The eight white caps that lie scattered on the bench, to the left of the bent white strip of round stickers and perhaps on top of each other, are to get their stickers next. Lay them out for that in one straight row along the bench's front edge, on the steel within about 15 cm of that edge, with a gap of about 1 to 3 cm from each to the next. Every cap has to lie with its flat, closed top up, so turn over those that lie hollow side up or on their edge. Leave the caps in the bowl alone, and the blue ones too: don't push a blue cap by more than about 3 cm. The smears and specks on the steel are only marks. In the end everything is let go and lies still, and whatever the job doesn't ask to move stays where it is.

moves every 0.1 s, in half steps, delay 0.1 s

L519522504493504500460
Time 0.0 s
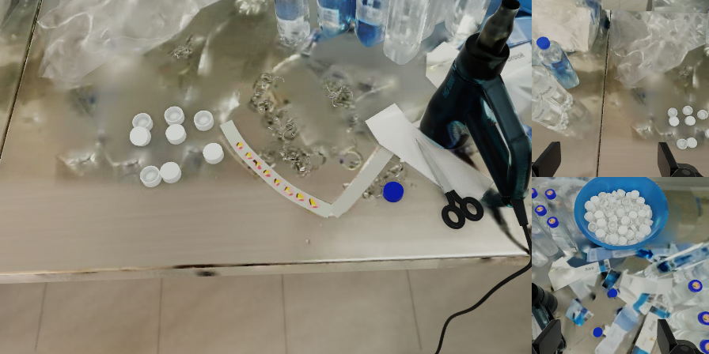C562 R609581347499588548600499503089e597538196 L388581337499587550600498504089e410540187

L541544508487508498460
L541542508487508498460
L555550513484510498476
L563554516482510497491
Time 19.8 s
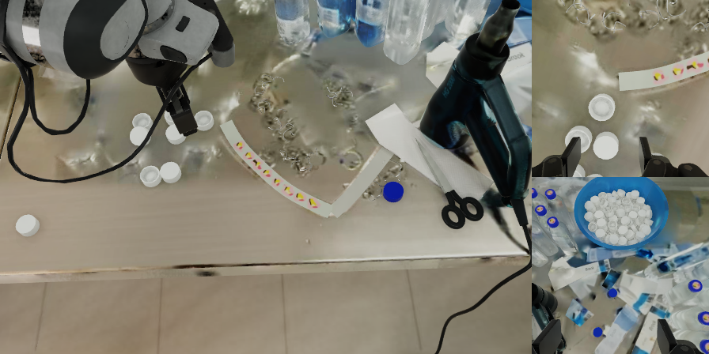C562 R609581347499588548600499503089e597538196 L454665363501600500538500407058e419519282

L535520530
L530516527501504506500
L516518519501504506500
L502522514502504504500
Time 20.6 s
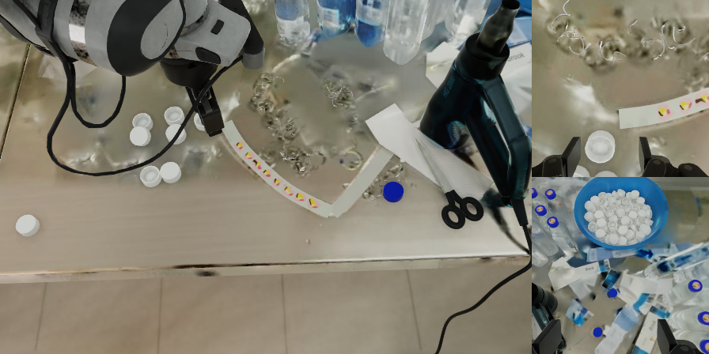C562 R609581347499588548600499503089e597538196 L461671366500600498537498407058e424524290

L489512515504504501500
L487514515504506501500
L481514516504506501500
L481510516504506501500
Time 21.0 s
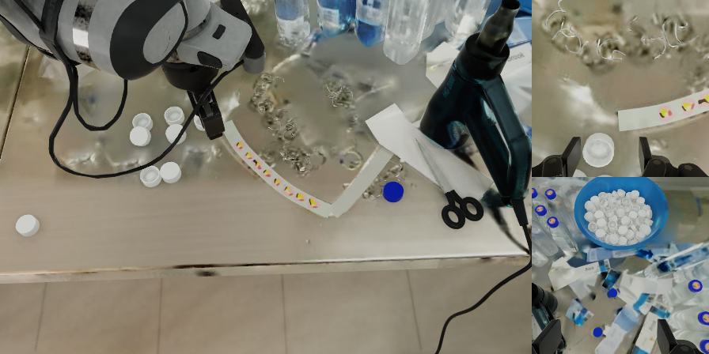C562 R609581347499588548600499503089e597538196 L461673365500600498537498407058e424525291

L483506517506506499500
L484502518506506499500
L485500517506506499500
L487498515504508501500
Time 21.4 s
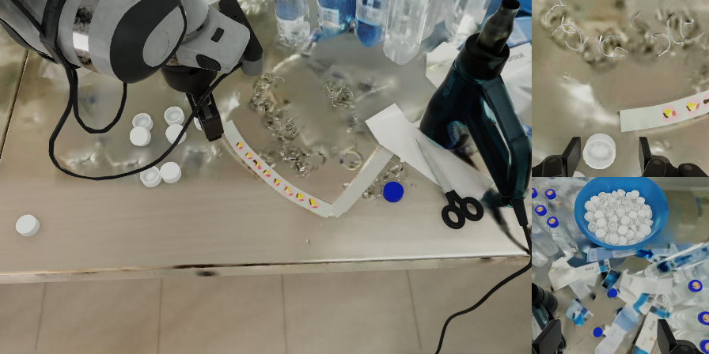C562 R609581347499588548600499503089e597538196 L460675366500600498537498407058e424526292

L488498513504508501500
L489498515504508501500
L488498513504508501500
L488498513504508501500
L488498513504508501500
L488498513504508501500
L488498513504508501500
L491498513504506501500
L494500508
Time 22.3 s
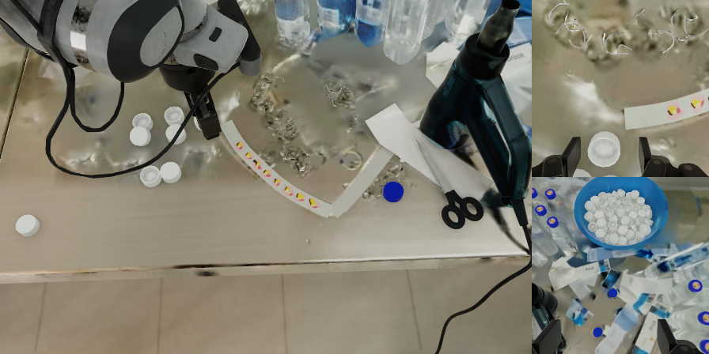C562 R609581347499588548600499503089e597538196 L459675367499600499536499407058e424526292

hold
hold
hold
hold
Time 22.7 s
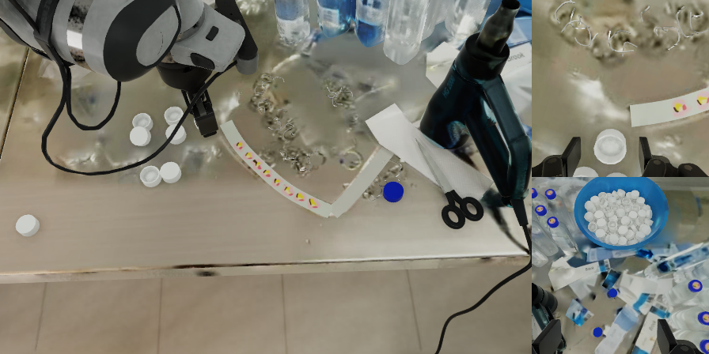C562 R609581347499588548600499503089e597538196 L458674368499600500535500406058e424526293

hold
hold
R472504494494502508500 L498500499500500500460
R445508487487504515500 L498498499500500500460
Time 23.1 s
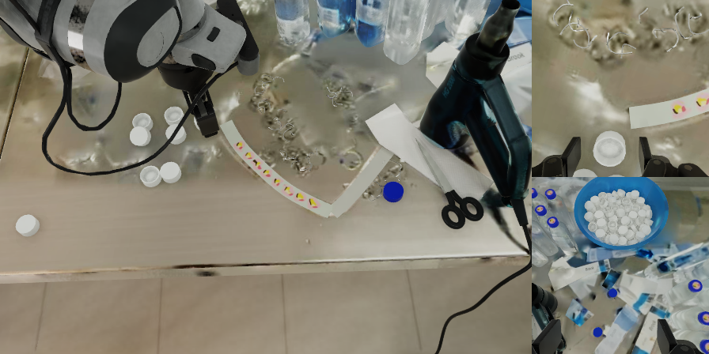C562 R609581347499588548600499503089e597538196 L459675368499600500534500406057e423526293

R417512481481506523500 L498498499500500500460
R400512481478508526500 L498498499500500500460
R394508482475508527500 L500498497500500500471
R424504489480508520500 L500498497500500500471
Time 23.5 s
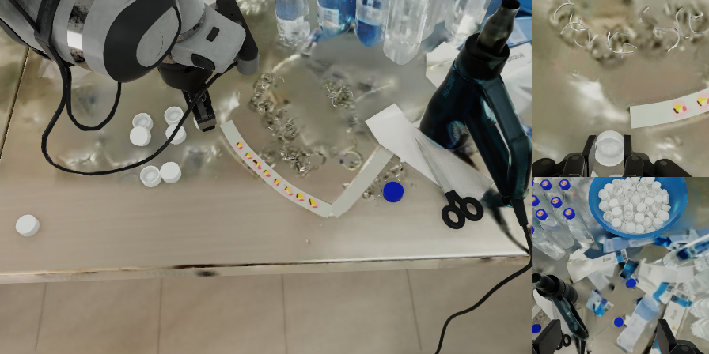C562 R599584344492591541600509501089e599537197 L458675368499600500534500406029e423526293

R424504489479508522500 L501498498500500500471
R421504486478508523500
R406506483475508527500
R425502487480506520500
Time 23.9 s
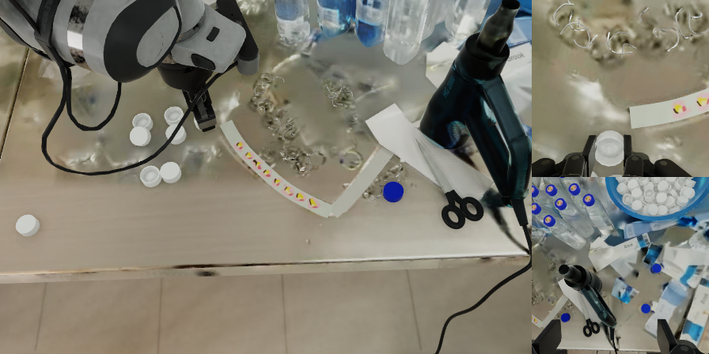C562 R587586342483593533598519497089e601534199 L459675368499600500534500406029e423526293

R423502486479508522500 L498484499500500497490
R417504484478508523500 L500468497499498492490
R405504480475510527500 L501454498498498489490
R426502486480506520500 L500454497497496490490
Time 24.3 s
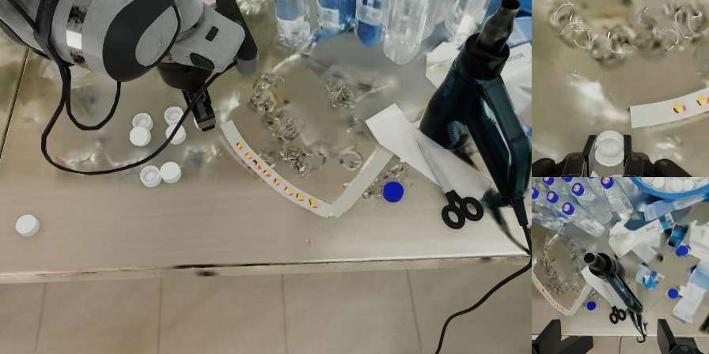C562 R576587339474593526595529492089e603532202 L458674368500600500534500406029e423525293

R423502486480506520500 L500446493496494482490
R416502483478508523500 L503444485493492475490
R403504481475510527500 L502438477491492468490
R425502484480508520500 L496450475492494477490
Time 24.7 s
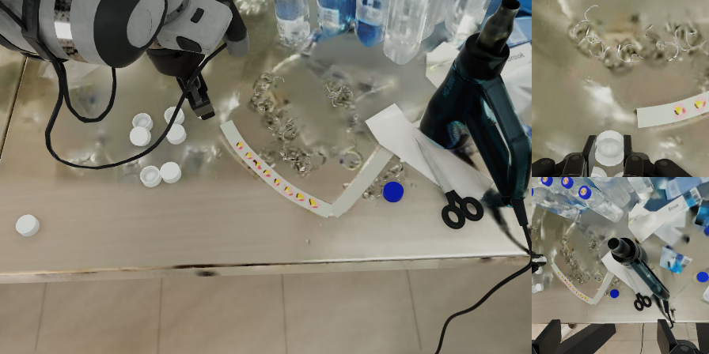C562 R565589337465592519592538486089e604529205 L459670370510600500536496407029e420524291

R423502486477506521500 L492450467491494476490
R417502484476508522500 L497450460490492473490
R404502482474508525500 L500446456488492469490
R425502487480506520500 L498454459491494476490
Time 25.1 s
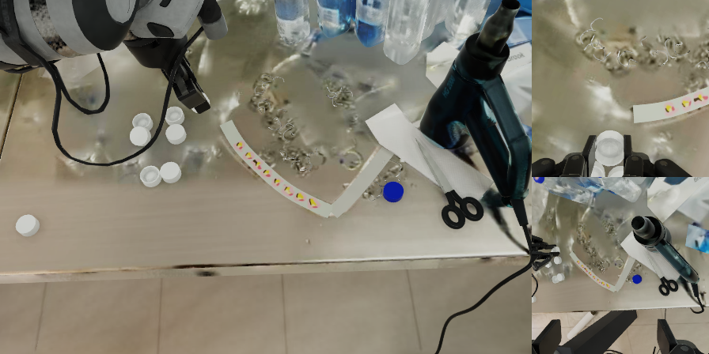C562 R554590334456589511587546480089e606527209 L458665370523597497537489408029e416522289

R422504488480506520500 L496454455492494474490
R417504488478508523500 L498454449490492470490
R404506489475510527500 L498454442489492465490
R398514490475512527500 L495452439490492463490
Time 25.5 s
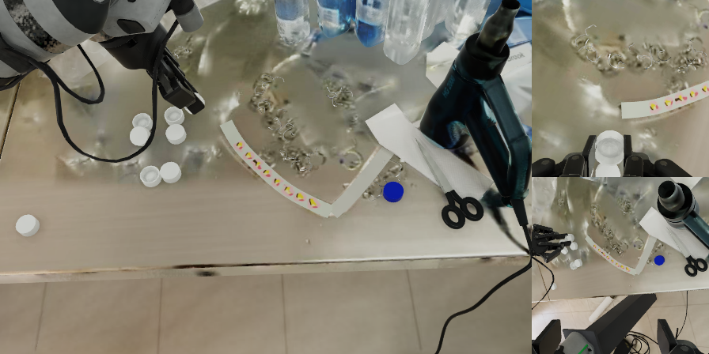C562 R542591331447584504581552473089e607524213 L457662366535593495538480410029e413520286

R397520491475512527500 L495450439490492463490
R400526491474512525500 L497448440490490463490
R403530491473510527500 L498448442491490461490
R403532491473512527500 L500446443492490460490
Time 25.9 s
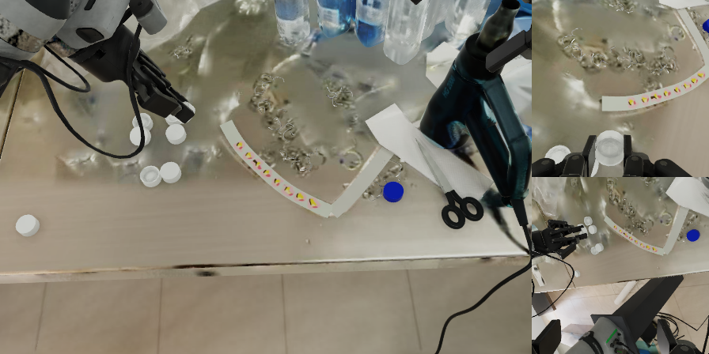C562 R528594329436576496572559464089e608520220 L455658360551586492537469412029e410518282

R406534493474512528500 L500446446492490460490
R406538496478510526500 L499446447494490461490
R408542497483508527500 L499446450494490461490
R408544497487506528500 L501444451495490459490
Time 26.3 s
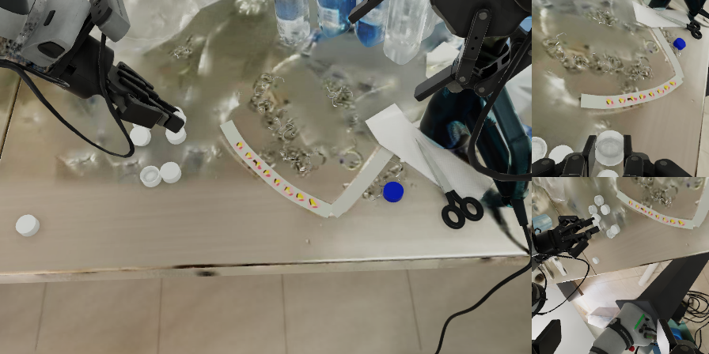C562 R513598327425566491561563452089e608516229 L453655354565575490534459416029e407517280

R436534500493504520500 L504450464496490468490
R437538501493506520500 L503450465498490469490
R432538505493508522500 L506448465498490466490
R420542504494508525500 L506442462496488462490
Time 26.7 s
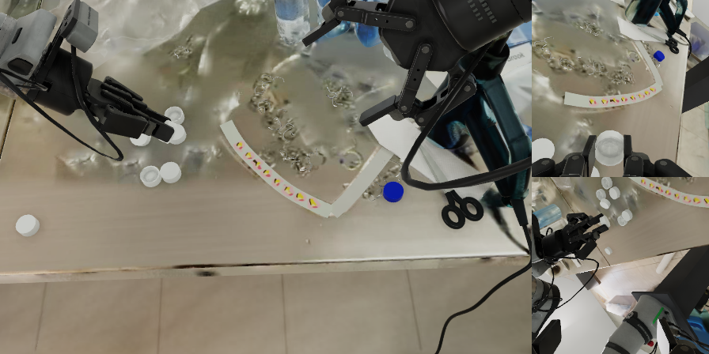C562 R502604326418556489552567446089e605513238 L452652348575565490531451418029e405516279

R439540502496506519500 L505448469498490469490
R436548505494504518500 L501448471498488469490
R430548511495506521500 L502446470498488466490
R419550512494508525500 L503444465498488462490
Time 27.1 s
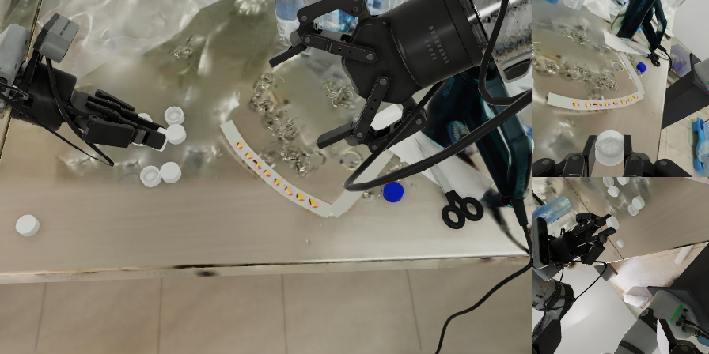C562 R493610325412546490543570442089e601512248 L451649343584554490526445421029e402516278

R435542511496506519500 L503450475499488467490
R432546512495504521500 L502452477499488467490
R428546514493504522500 L504452478498488466490
R418550514493506527500 L502452474497486460490
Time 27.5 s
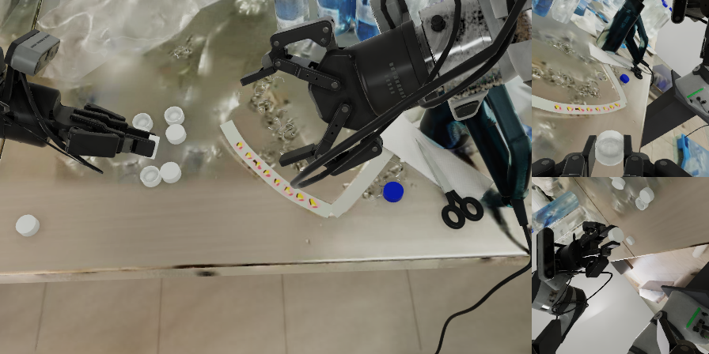C562 R484617325407536492534572439089e594511259 L449645338590542491521439423029e400517278

R435544511495504521500 L503460482499488467490
R432550512495506521500 L500464483498486466490
R428550514495506524500 L502462484497486463490
R419554512494508528500 L500458480495486459490
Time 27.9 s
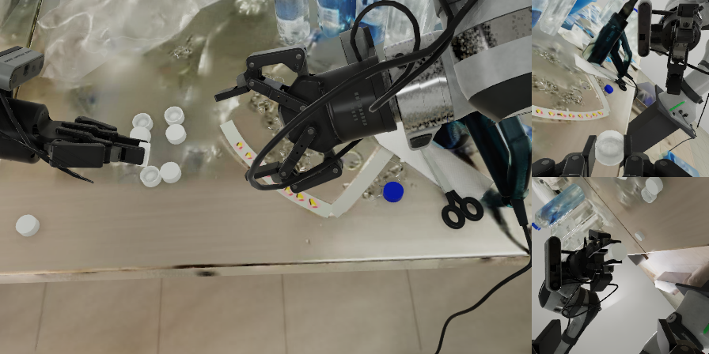C562 R475623326404526493524572435089e585514272 L448641333595530493515435425029e397517279

R435546511495506521500 L501466488498486466490
R427544511495506521500 L497466488496486465490
R419536512495508524500 L496464485496484462490
R413526511494508525500 L496460482496484462490
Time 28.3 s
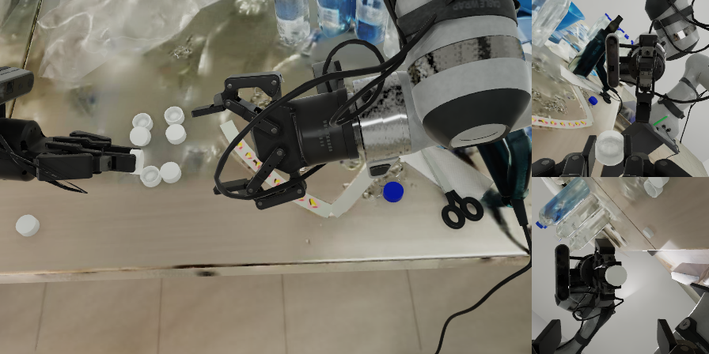C562 R466630326401515494515572432089e576519284 L447638329599516495508431428029e394519282

R430522508495506521500 L495466489496486468490
R437516508497506518500 L497474498499488477490
R445508511498506516500 L501478506501492486490
R454500508498506513500 L504480508503494490490
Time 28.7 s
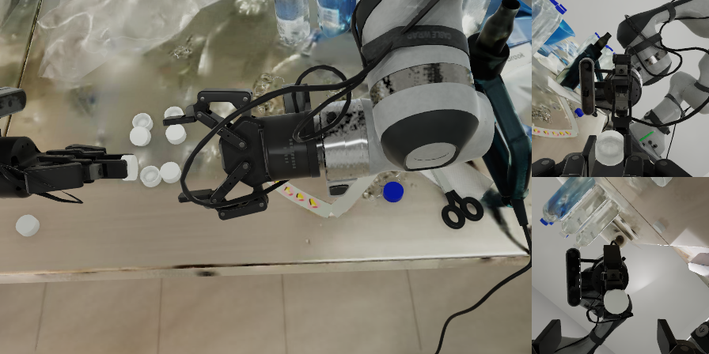C562 R456634326400505496506570429089e569526292 L446636326600504499502428430029e390521285

R458494509503508510500 L503478510502494491490
R464492508505508506500 L503480510503494492490
R470490508506508505500 L503480510503494492490
R474492505505506504500 L503480510503494492490
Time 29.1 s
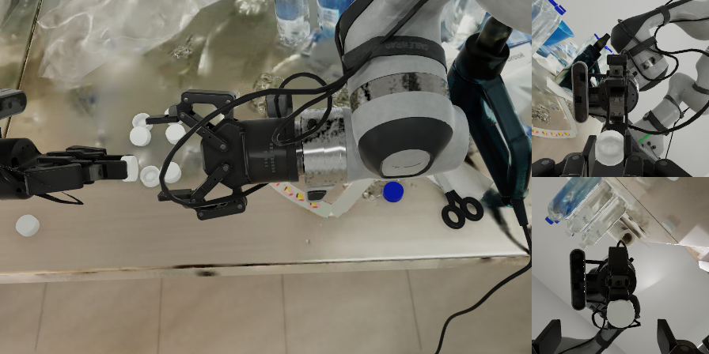C562 R450633327400501498502571429089e566529295 L446636326600503499502428430029e390522286

R474498505503506502500 L503480510503494492490
R476502505 L503480510503494492490
R477506501500502500500 L503480510503494492490
R478510499497498498500 L502484511502494494490
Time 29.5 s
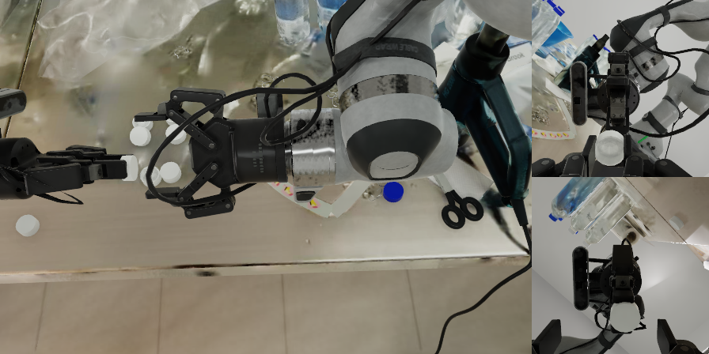C562 R447632327400499499500571430089e565529295 L447635326600502499501429430029e390522286

R483510500 L501490508501494496490
R487508501 L504494505
R490506500 L505496504
R493506500 L504498501
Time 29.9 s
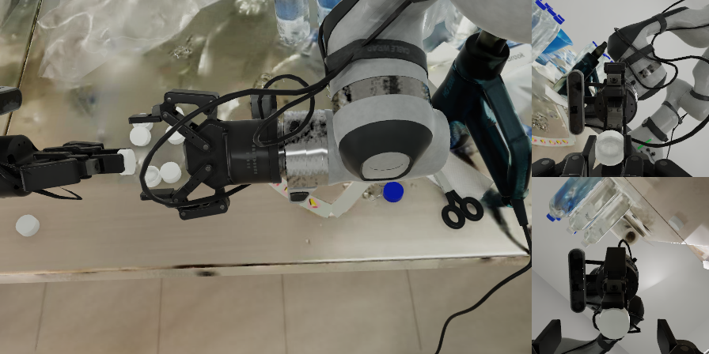C562 R445633327400499499500571430089e564530296 L446633327600500501501429430029e389522286

R494504498 L504498501
R497502498 L504498501
R497502498 L504498501
L504498501
L504498501
L504500501
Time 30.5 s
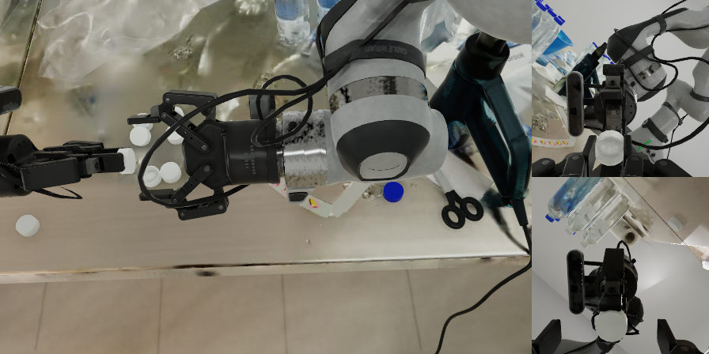C562 R445633327400499499500571430089e563530296 L446633327600500502501429430029e389522286

L506500499
L504500498
hold
hold
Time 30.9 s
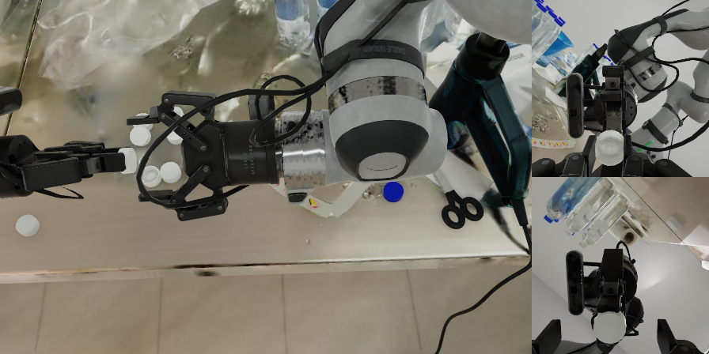C562 R445633327400500499501570429089e563530296 L447633327600500502501429430029e389522286

hold
R500500500500500500460
R500500500500500500460
R500500500500500500460
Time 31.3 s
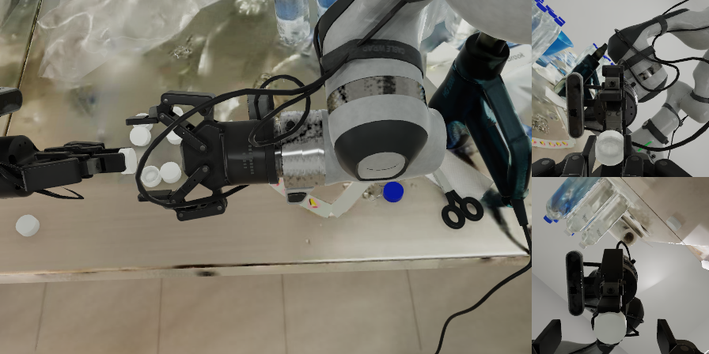C562 R445633327400500499501570429080e563530296 L447633327600500502501429430029e390522286

R501500498500500500460
R501500498500500500460
R501500498500500500460
R503500500500500500466
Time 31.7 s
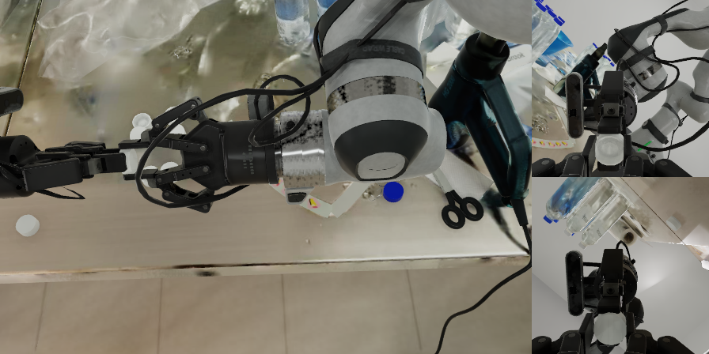C562 R445633327400500499501570429032e563530296 L447633327600500502501429430029e390522286

R502498501502500501470
R502498501502500501470
R502498501502500501470
L500500500502502501519
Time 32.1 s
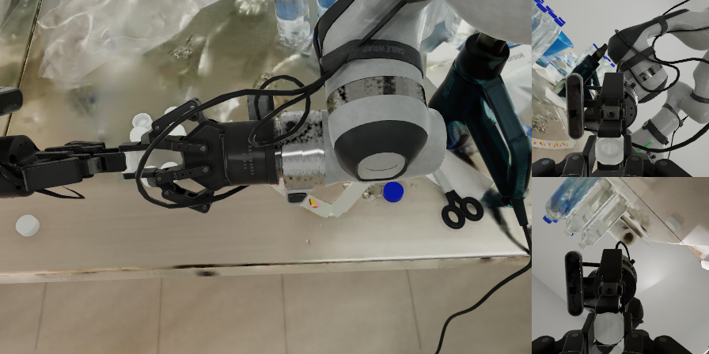C562 R445634327400500499501570429030e563530296 L447633327600499502501429430029e390522286

L500500500502502501519
R520500500501498496490 L478500499498500506519
R539500501497498490490 L457502501496498512512
R554504500495494474490 L445510521489494525500
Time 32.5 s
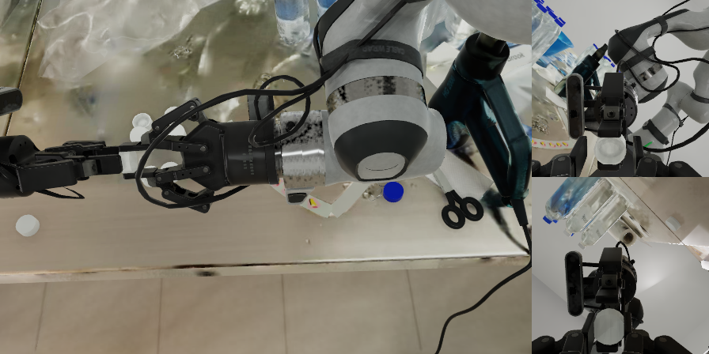C562 R445634327400501499502570429030e564530295 L446633327600500503502429430047e390521285

R566502499491492461490 L440518541483490537500
R567496497490492456490 L458524564478492543500
R562488493491492458490 L482526579478492546500
R555490489492492464490 L498524583479492542500
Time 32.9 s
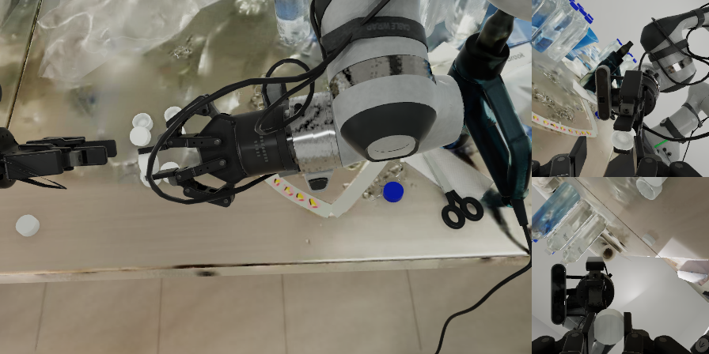C562 R450638329402518495516565426030e567527292 L439637333599514508516426435047e391519282

R553504485491492461490 L514530589480492545500
R552518483489490457490 L520534591480492547500
R540516482490492466490 L514526572486492537500
R537518487490492463490 L511522565486492539500
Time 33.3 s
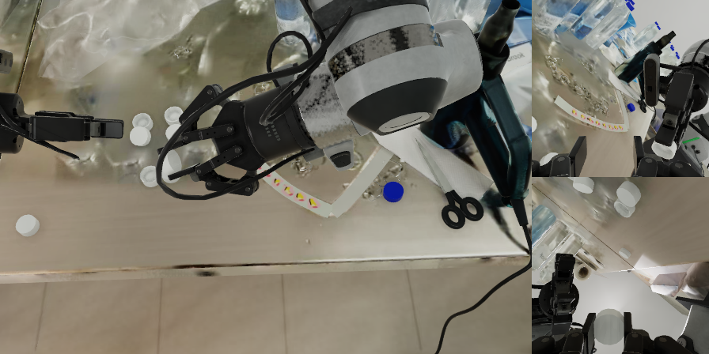C562 R457639328408537489532556424030e570522286 L441642345593535509534426442047e397517278

R535522489491492458490 L507524562484490543500
R539530491488490452490 L503528560483488550500
R538530493489492450490 L509524556485488554500
R538530493488492449490 L510522544486490557500
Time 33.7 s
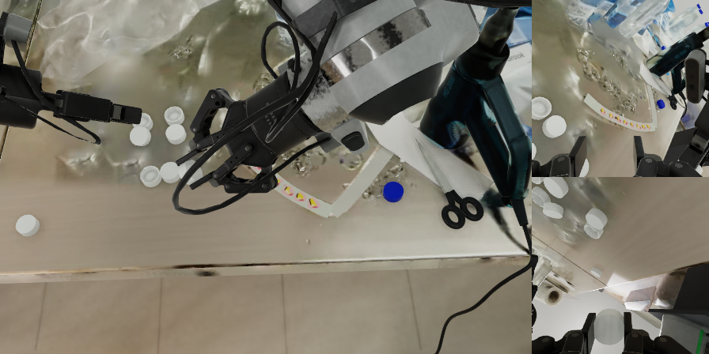C562 R462645327419556482547543423030e571521284 L442648353584554510551431449047e402516276

R539530494488492449490 L507520535487492558500
R539532494495496449490 L503518530487492558500
R538534498504500451490 L500516527489492559500
R538538498511504451490 L500516530490490557500
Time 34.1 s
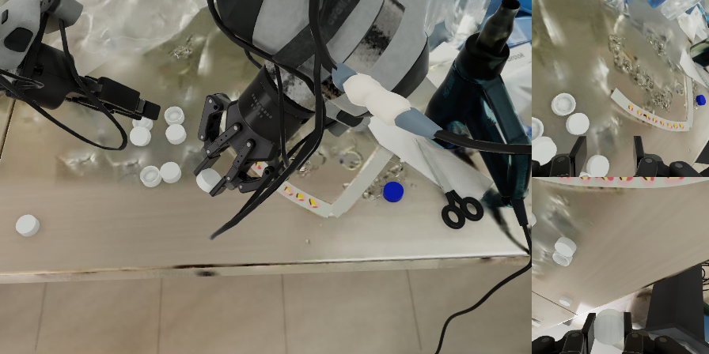C562 R467650327438574476559525423030e570521283 L444653357565576508570445456047e407514272

R538540496515506449490 L501514533491490556500
R541540495518506449490 L503516540494490555500
R545544493518506449490 L507516545494490555500
R549546494518508449490 L510522554495490554500
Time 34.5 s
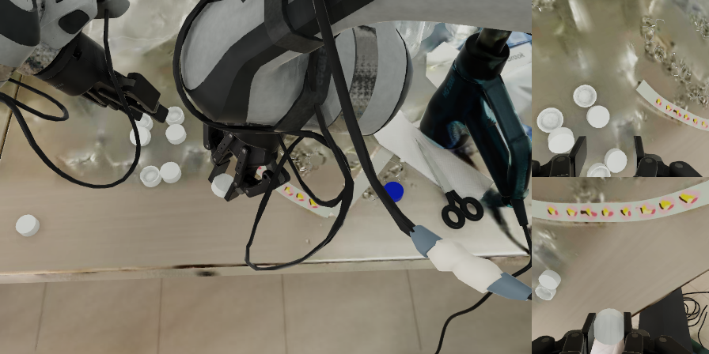C562 R472655327459590484563515424030e567521281 L444656358539592505586466461047e411514272

R551548498518508449490 L515528563495488551500
R549548501518508449490 L519540576493488550500
R547548500518506449490 L520550584492486548500
R540552502514506458490 L517544572494490532500
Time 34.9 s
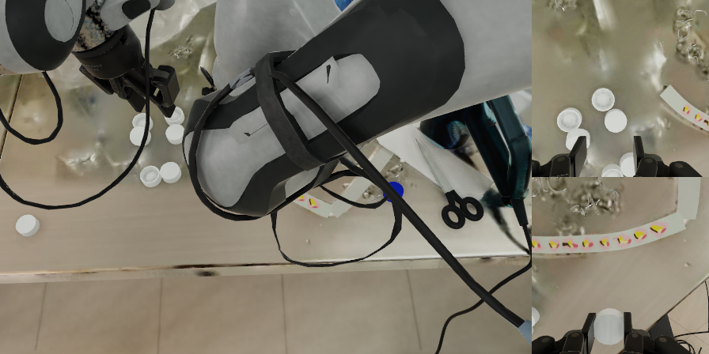C562 R477661326483598495563507422030e563522278 L445658363511599503594490466047e413516275

R531552508512506467490 L513534557494492518500
R526548512509504477490 L505524541497496508500
R522544511505502484490 L496512529498496506500
R518536509500500490490 L495504524501498506500
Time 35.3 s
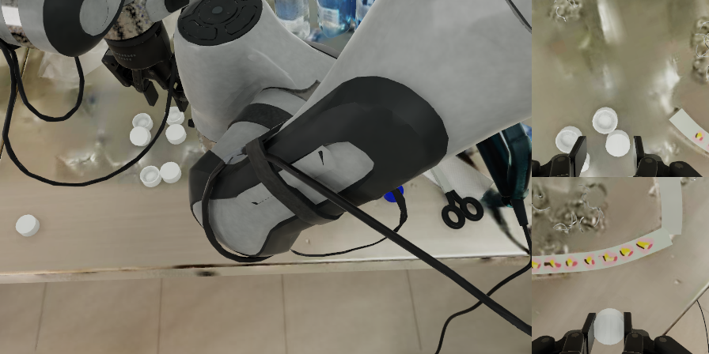C562 R481668326497600501561502421030e558525277 L447663368502600500595498469047e415519284

R514524508500500493490 L497500520
R511522508 L500500520
R510520507 L500500520
R508520506 L500500520
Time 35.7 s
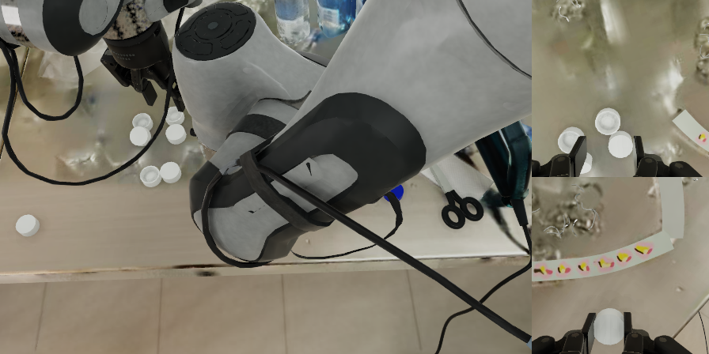C562 R481672326500600501561501421030e555527278 L447663368502600500595498469047e415519285

R508522506500500497490 L500500520
R508524503 L501500518
R506524502498498499490 L502504514
R506518502 L502506507
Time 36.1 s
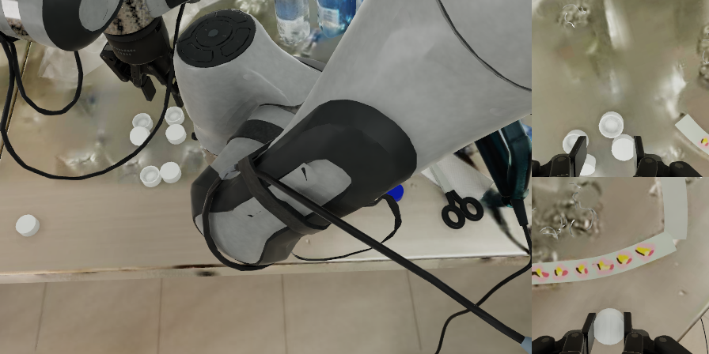C562 R481674326500600501561501421030e554528278 L446662370500600501595500470047e415520285

R506514502 L502508504
R504508501 L502506501
R504506501 L502506501
R504506501 L500504503
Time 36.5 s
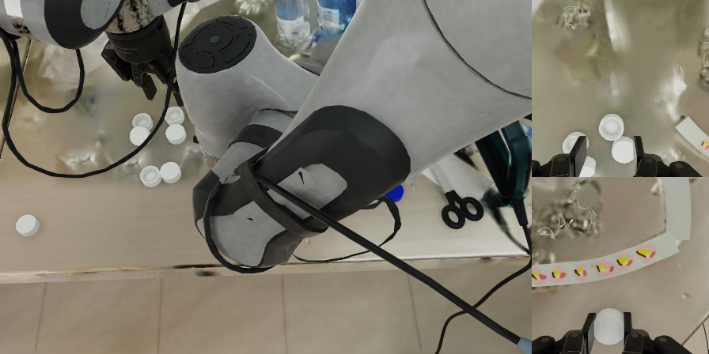C562 R481675327500600501561501421030e553529279 L446663370500600500595500470047e415520286

R506506499 L500504503
R507506500 L500504503
R507506500 L500504503
R507506500 L502504501
R507506500 L502504501
R507506500 L502504501
R506506499
R504504498
R502502497
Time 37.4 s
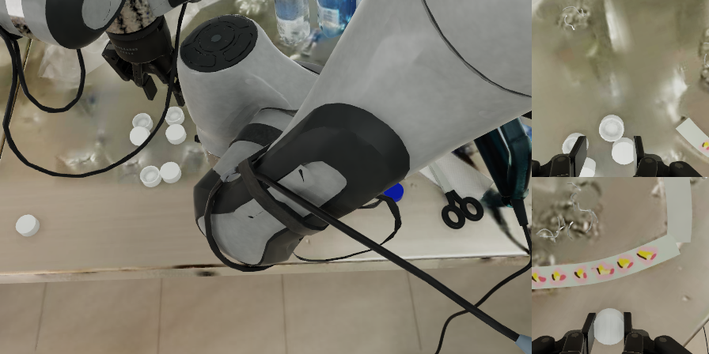C562 R482676327500600501561500421030e553529279 L446663370500600500595500470047e415520286

hold
hold
hold
R502500497497502500516 L500520500
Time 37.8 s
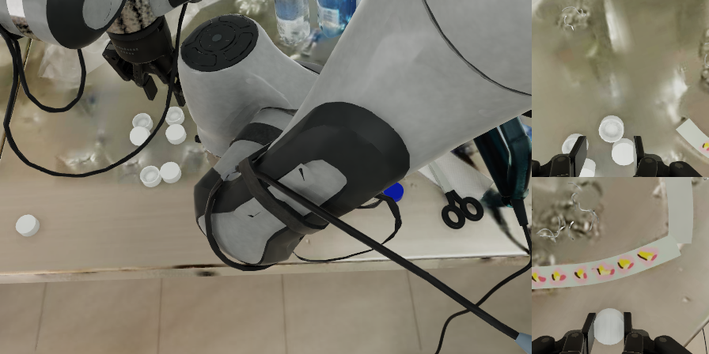C562 R482676327500600501562500421030e553529279 L447663371500600500595500470047e415520286

R502500497497502500516 L500540500
R502480497498500499516 L499548502
R502462497500500500511 L501550506
R507446498 L501540508
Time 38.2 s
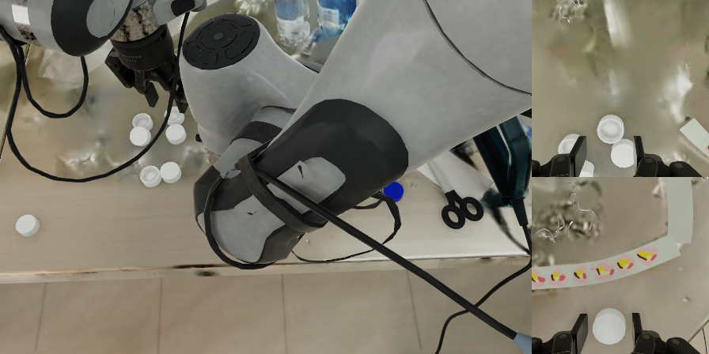C562 R482676327500600500562500421045e554529279 L446667369499600499595500470047e415522289

R510436497 L500526510
R515434496 L499516512
R520440497 L499508512
R523450499 L500504510
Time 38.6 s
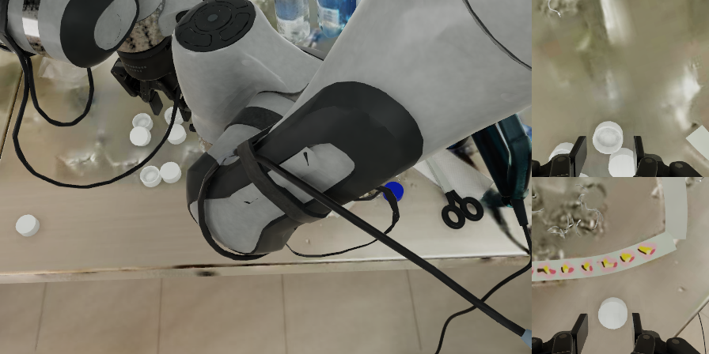C562 R481670327499600500562500421045e556526278 L446672369499600498595500470047e416524292

R527460500 L500504510
R527466500 L500506507
R526472499 L500512507
R524478501 L500516507
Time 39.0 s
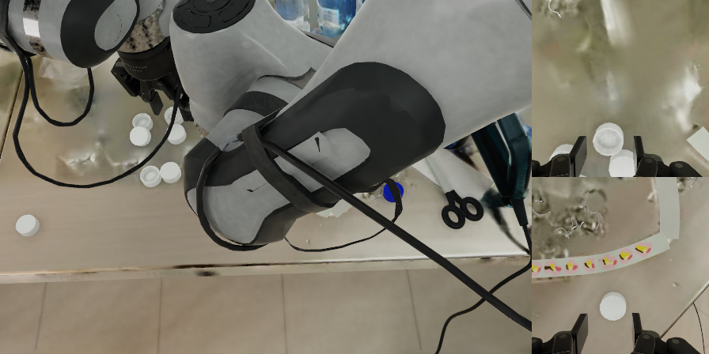C562 R481666327499600499561500421045e559525277 L446672370499600498595500470047e416524293

R523480499 L500518507
R522482501 L500514507
R522482501 L500510507
R522482501 L501504508
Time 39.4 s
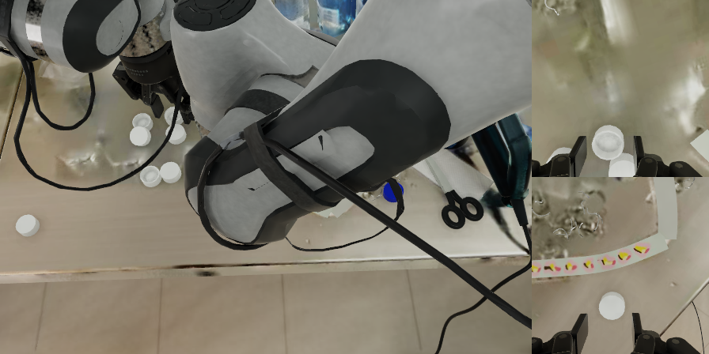C562 R482666326499600499561500421045e559524277 L446674370499600498595500470047e416525294

R522482501 L501502508
R522482501 L501502508
R519484501 L501502508
R514486501 L500502507
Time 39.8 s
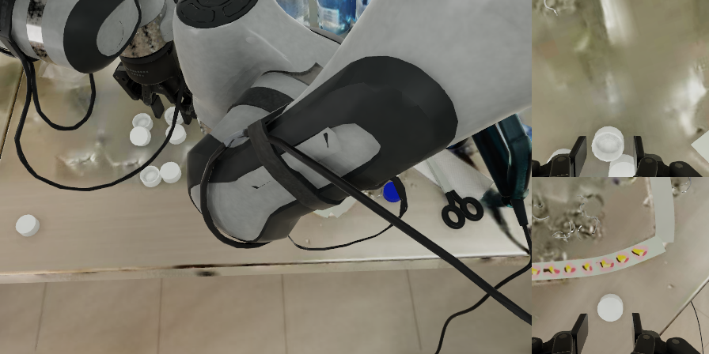C562 R483665327499600499561500421045e560524277 L446674370499600498595500470047e416525294

R508492499 L500502507
L500502507
L500502507
L500502507
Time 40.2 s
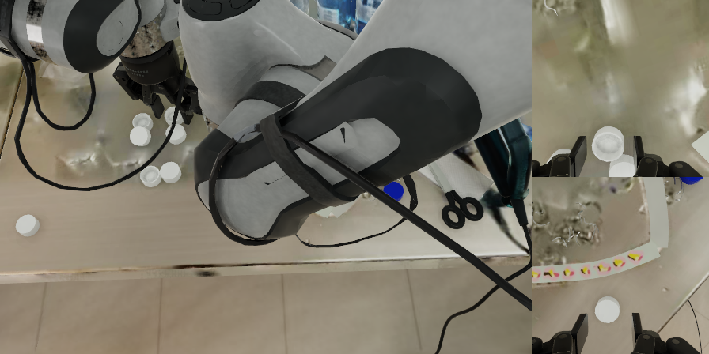C562 R484663327499600499561500421045e562522276 L446674370499600498595500470047e416525294

L501502506
hold
R497502500
R497502500
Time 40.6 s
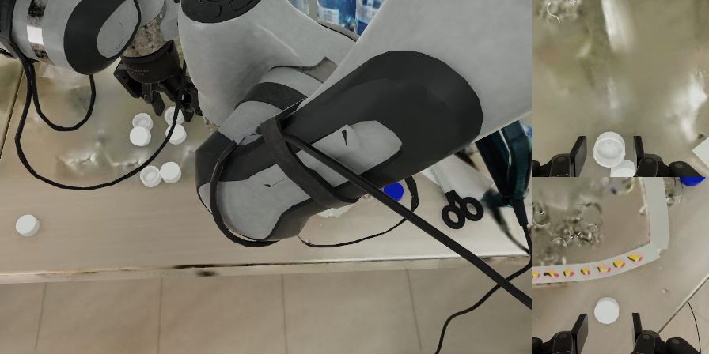C562 R485663327500600500562500422045e562522276 L446675371500600500595500470047e416525294

hold
L498500496
L498500496
L499500494
L499500494
